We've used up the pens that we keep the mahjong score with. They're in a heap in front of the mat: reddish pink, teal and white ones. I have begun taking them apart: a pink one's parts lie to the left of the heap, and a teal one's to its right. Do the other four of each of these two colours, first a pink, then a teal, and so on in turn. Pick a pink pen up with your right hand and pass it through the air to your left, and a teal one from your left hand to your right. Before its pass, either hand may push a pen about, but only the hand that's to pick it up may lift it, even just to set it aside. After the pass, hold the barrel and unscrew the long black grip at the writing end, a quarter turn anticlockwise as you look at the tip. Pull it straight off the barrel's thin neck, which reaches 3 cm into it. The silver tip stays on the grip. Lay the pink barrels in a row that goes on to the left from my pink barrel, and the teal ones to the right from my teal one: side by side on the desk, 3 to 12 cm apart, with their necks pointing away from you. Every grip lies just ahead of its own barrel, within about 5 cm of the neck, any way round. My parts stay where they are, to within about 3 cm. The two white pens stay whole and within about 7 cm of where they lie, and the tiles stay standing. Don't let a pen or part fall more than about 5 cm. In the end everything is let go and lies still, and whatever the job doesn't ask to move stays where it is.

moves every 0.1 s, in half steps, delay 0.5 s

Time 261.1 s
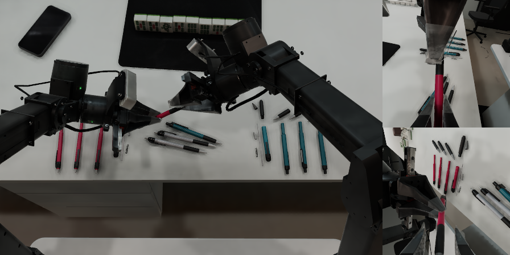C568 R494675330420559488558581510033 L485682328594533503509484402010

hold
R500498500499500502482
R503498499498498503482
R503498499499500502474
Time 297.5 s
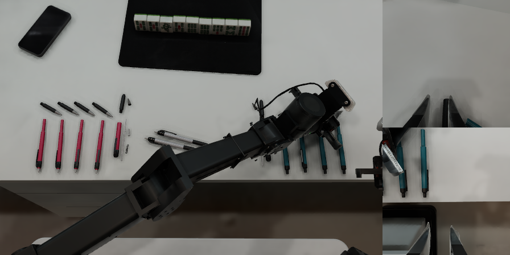C568 R598689300501597526600499499023 L589708346578542546551499414020

hold
hold
hold
hold
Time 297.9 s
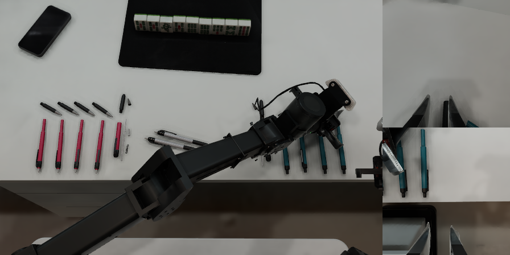C568 R598689300501597526600499499023 L589708346578542546551499414020

R500498500500500500514 L485472494
R500494500500500500514 L469448486
R502492501500500500508 L464426486501498498500
R500492500500500500514 L455426485503494495508
R501494498500502500514 L444444481502492497508
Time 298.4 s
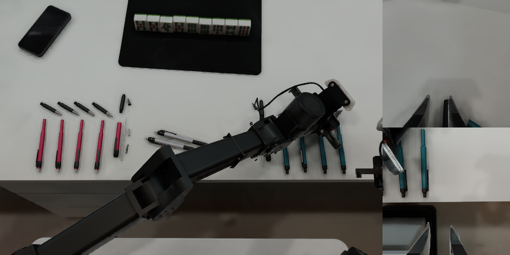C568 R598689300501597526600499500023 L588708347578542546551499414020

R501492498500502500508 L436458479501492498505
R500492500502500501514 L436458479501494498507
R500492500502500501514 L437456481501494498506
R500492500502500501508 L436456483499492497500
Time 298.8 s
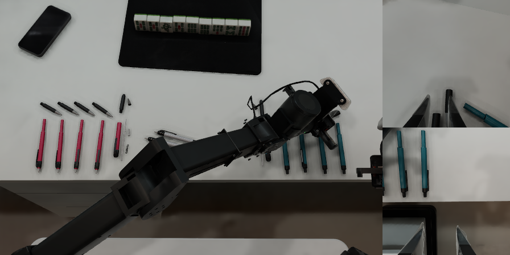C568 R598688300501597526600499500041 L581700343576544547553499415023

R499492502 L461470491502494497500
R497492501502500501514 L459474490501494498507
R497492501502500501514 L446476482500494500507
R497492501502500501508 L432470478498492499500
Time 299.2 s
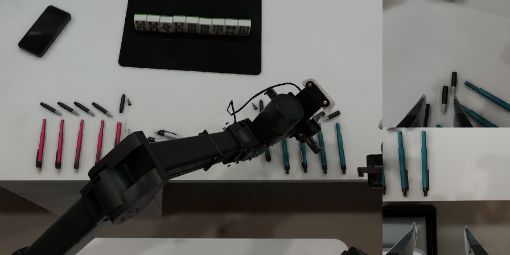C568 R598687300501597526600499499061 L568694339574546550556499417033

R499494502 L459472490502494497500
R497494501500500500513 L459478490501496498506
R497492501500500500513 L443482483500494500506
R499492502500500500508 L431478480500492500500
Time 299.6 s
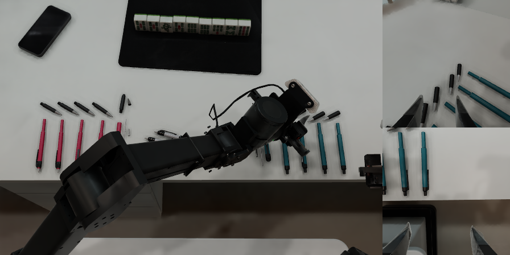C568 R598686300501597526600499499074 L558690335571547552559499420039

R500494500 L458480489
L458484489500496500507
L443488483497494501507
L429486479497492501500
